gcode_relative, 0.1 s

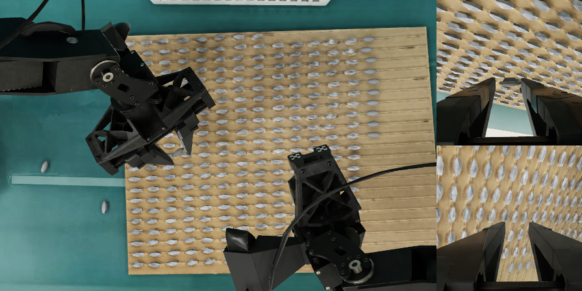R -21 -85 83, 43 12 -90, 86 27 44, 15. L 22 87 73, -37 -26 -89, 57 -82 0, 17. Camera -5 10 686, 5 3 -100, 1 -100 -3

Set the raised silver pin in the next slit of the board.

T1 G91 G1 X-3.0 Y10.3 Z3.2 A0.8 B-1.9 C1.2 S15.7
T2 G91 G1 X-3.8 Y-11.9 Z2.6 A-0.2 B0.3 C-1.7 S13.4
